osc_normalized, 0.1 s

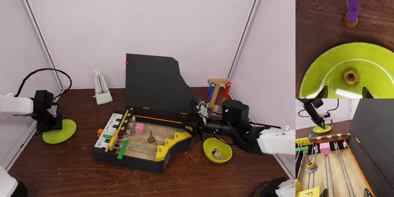R 265 -150 171, 46 85 -26, 88 -48 -1, 45. L 369 450 27, 38 14 -91, 24 -97 -5, 46. Camera -163 -8 630, 78 -1 -62, -2 -100 -1

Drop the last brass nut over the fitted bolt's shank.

[0.000, 0.000, 0.000, 0.000, 0.000, 0.000, 0.04, 0.003, 0.000, -0.015, 0.000, 0.008, -0.006, 0.04]
